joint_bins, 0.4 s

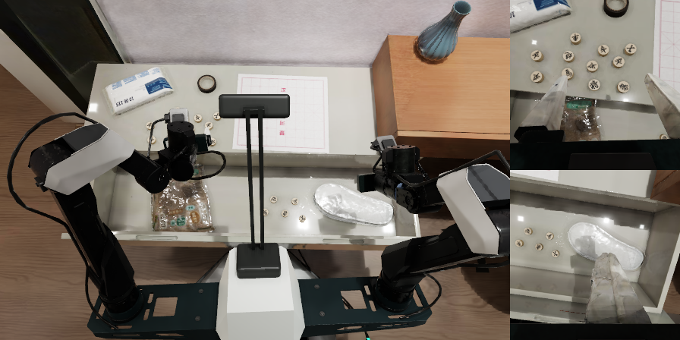R joints 6 61 -10 -23 -4 -2, 236 -318 371, 48 4 -88, 9 -100 0, 0. L joints -45 90 -31 -51 47 -9, 366 174 414, 78 5 -63, 6 -100 0, 88. Camera -27 -2 1230, 32 0 -95, -4 -100 -1

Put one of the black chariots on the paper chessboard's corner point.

128 128 128 128 128 128 0 173 143 122 105 68 152 103
